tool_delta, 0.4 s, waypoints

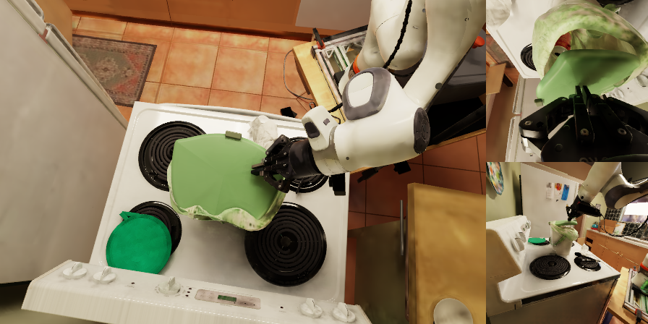R 36 680 197, -70 72 1, -9 -7 -99, 8. Camera 961, 0 95 30, 100 0 0

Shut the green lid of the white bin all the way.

R529483524500500500501
